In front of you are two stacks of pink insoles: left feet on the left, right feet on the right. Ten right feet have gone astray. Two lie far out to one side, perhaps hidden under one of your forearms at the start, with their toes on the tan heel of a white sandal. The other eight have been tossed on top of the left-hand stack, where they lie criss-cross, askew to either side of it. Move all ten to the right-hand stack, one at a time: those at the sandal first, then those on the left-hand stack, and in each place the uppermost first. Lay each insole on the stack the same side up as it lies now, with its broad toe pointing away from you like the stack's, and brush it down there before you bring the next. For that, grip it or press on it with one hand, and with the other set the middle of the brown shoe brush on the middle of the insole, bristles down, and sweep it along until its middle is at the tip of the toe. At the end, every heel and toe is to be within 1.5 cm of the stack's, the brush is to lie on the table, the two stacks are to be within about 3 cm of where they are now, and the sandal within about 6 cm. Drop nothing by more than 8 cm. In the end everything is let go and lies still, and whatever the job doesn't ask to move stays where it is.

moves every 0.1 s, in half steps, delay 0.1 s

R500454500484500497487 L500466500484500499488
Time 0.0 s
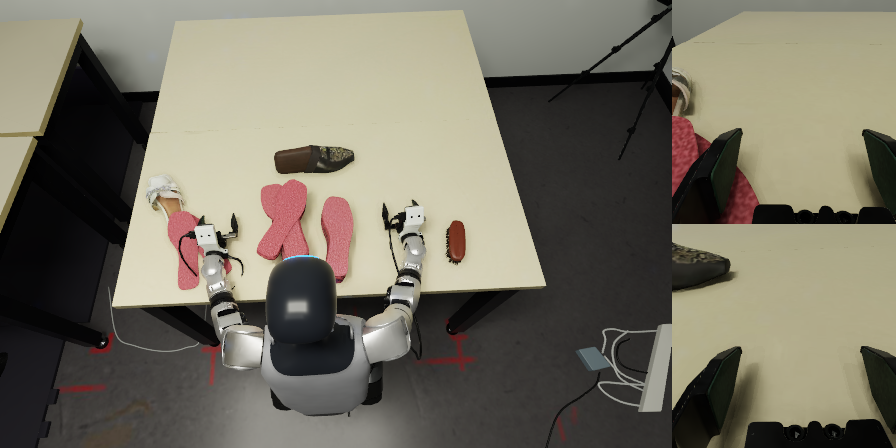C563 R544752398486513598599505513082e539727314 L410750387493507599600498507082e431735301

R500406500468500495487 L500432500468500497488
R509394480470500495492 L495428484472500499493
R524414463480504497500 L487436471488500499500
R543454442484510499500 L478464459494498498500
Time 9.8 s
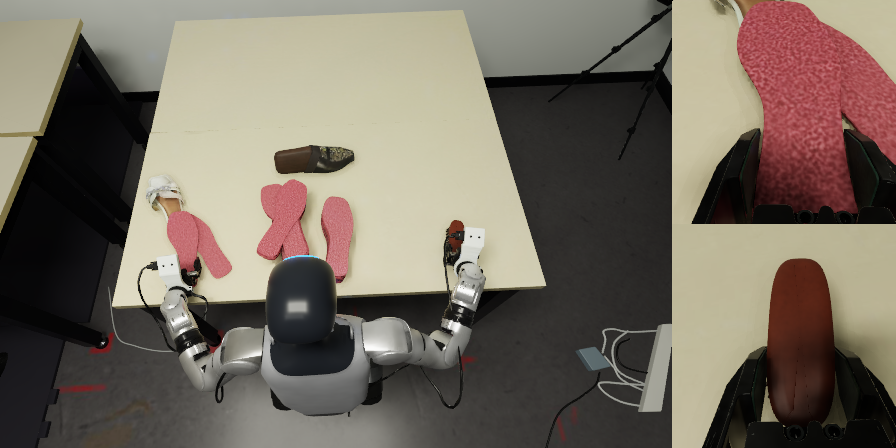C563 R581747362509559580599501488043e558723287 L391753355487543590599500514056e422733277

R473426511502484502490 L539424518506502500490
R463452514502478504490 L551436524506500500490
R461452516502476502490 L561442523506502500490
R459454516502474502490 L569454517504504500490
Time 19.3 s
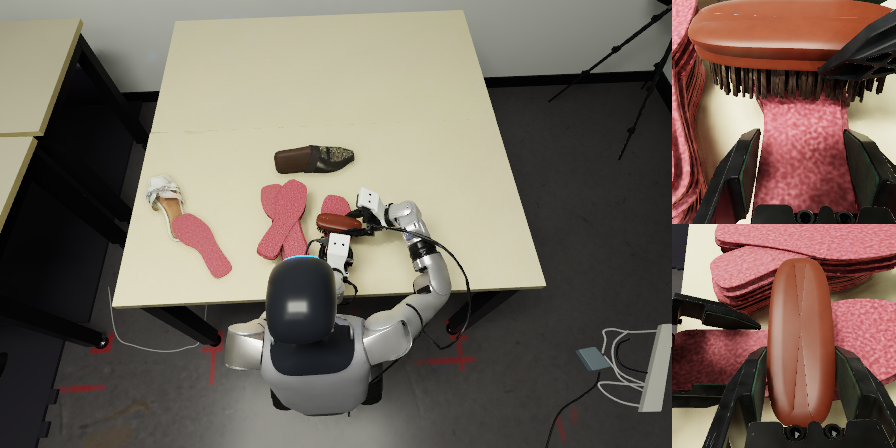C563 R502731368414549511515504599043e551710319 L497741359507550586599509488056e458738306

R498524502 L500508500
R500526502 L500508500
R498520502
R500520500
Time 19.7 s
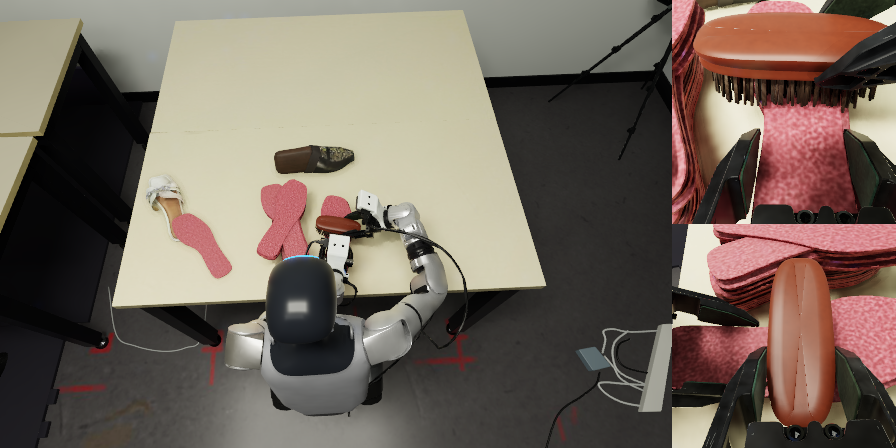C563 R501734368413549510513503599043e550711320 L497742359507549587599508488056e458738305

R499518514498512496490
R497516526496522496490
R492514554492534496490
R489512574492542498490
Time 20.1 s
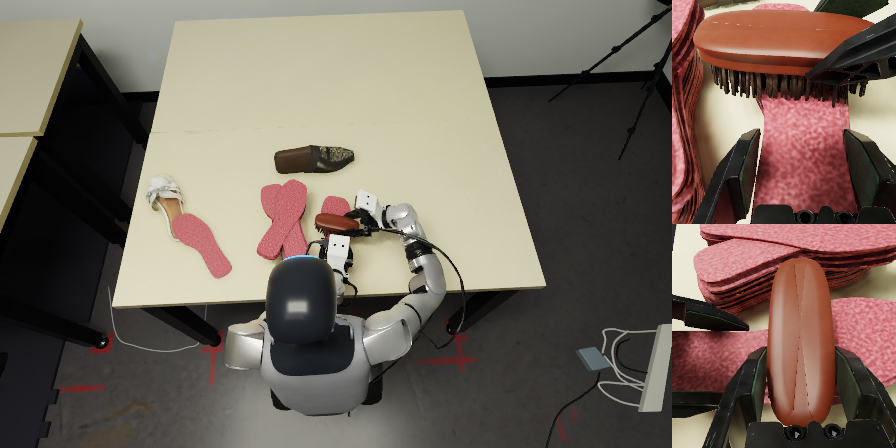C563 R500735371414548516519503598043e549712320 L497743359507549587599508488056e457738305

R490512586492544498490
R494512586492544496490
R501512560494532496490
R499512560494532496490
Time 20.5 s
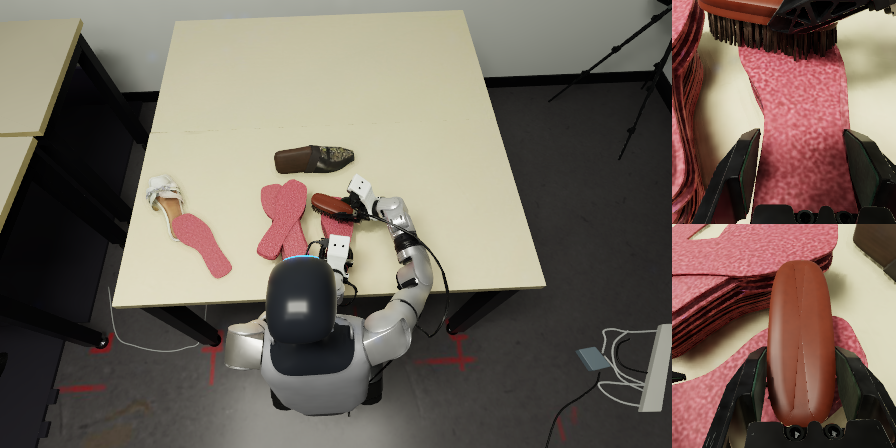C563 R497735386420548535543507590043e541710326 L497743359507549587599508488056e457738305

R497512570494538496490
R495512570494538494490
R501510558494534494490
R507510532496522494490
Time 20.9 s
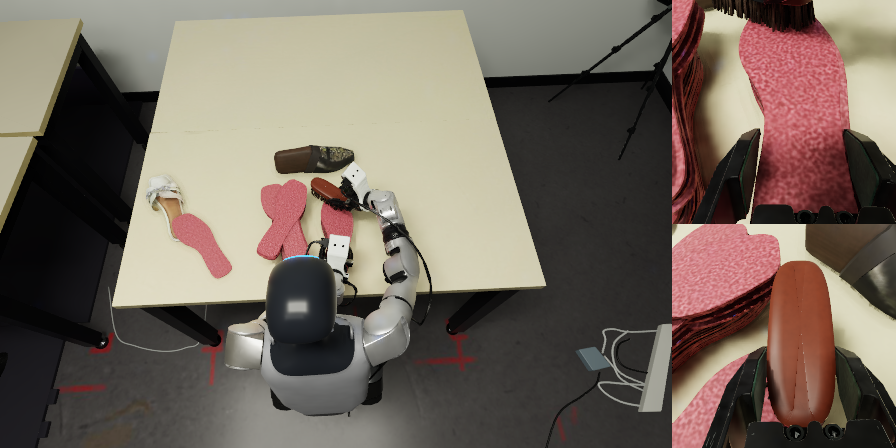C563 R495735396427549548559508581043e535709330 L497742359507549587599509488056e457738305

R505510514496512496490
R508482502498504496490
R508458496
R504456496
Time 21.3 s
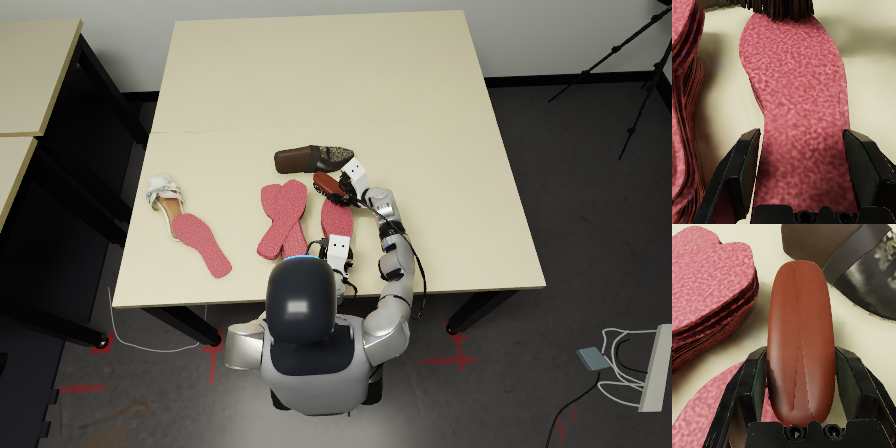C563 R496735399432552552565509575043e533707331 L497742359507549587599509487056e457738305

R504450490504494498490 L500500500
R513456487504492498490 L500498500
R519456487504490498490
R513468485502490500490
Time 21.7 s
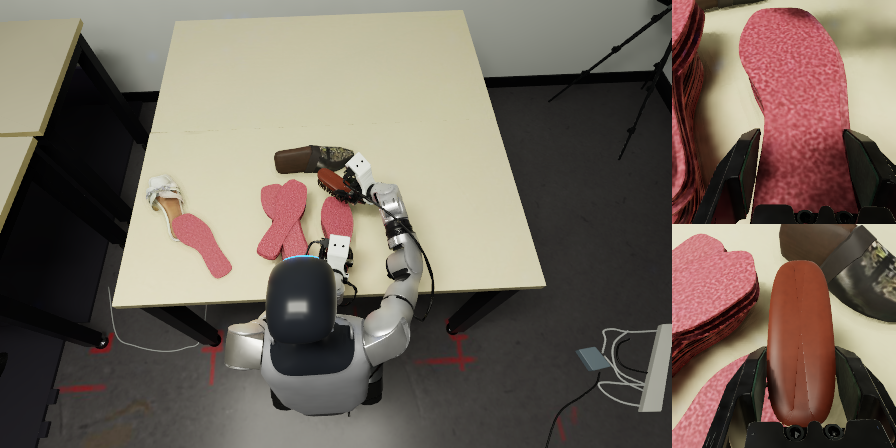C563 R499728397433553552564508576043e537705330 L497742359507549587599509487056e457738305

R511474488500492500490
R506474490504494500490
R506480492502496500490 L500496500
R504476492504494500490
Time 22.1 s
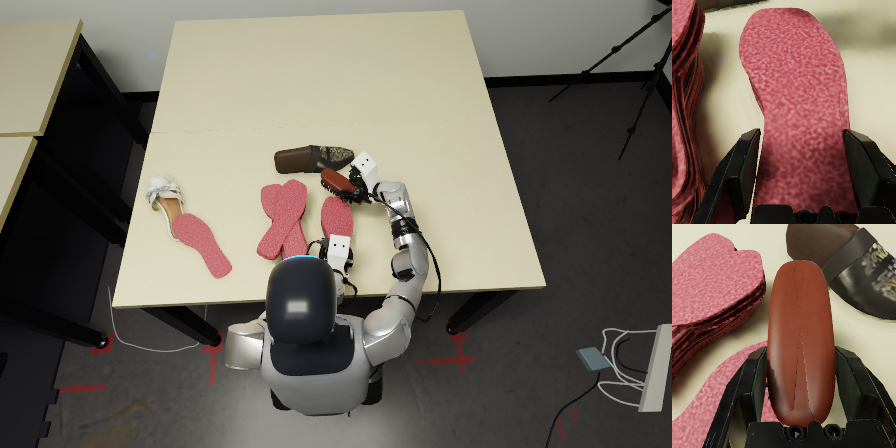C563 R502725395431553549562508578043e540704330 L497742359507549587599509487056e457738305

R506478492
R508478494
R504482496
R502490498
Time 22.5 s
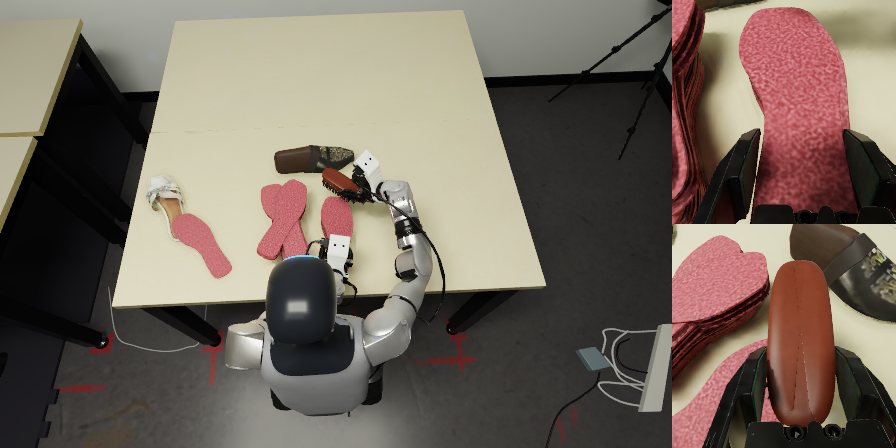C563 R504723394430553548560508579043e541703329 L497742359507549587599509487056e458738305

R498490500
R500492500
R500492500
R500492500
R500494500
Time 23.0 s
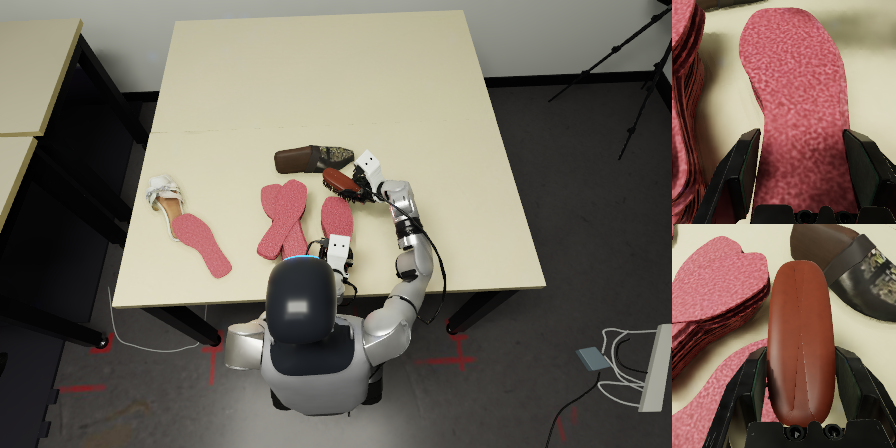C563 R503723394430552548560508579043e542703329 L497742359507549587599509487056e458738305

R500494500
hold
hold
hold
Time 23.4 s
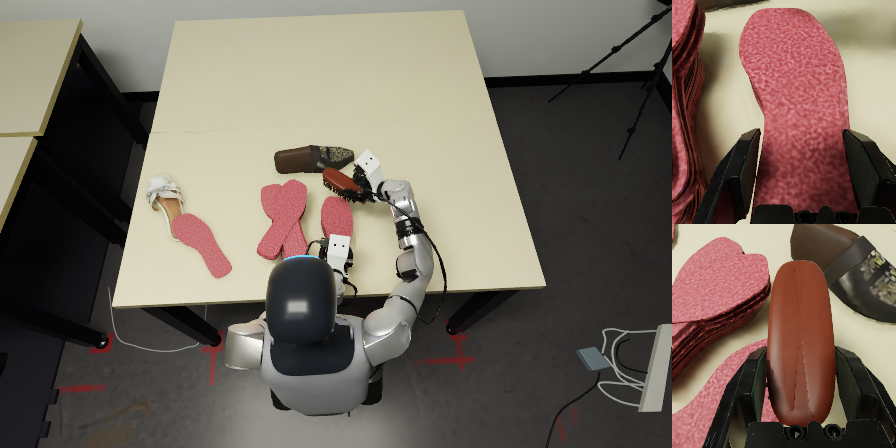C563 R504722394430552548560508580043e542702329 L497742359507549587599509487056e458738305

hold
L500500502500500500515
L500500500500500500515
L500500500500500500511
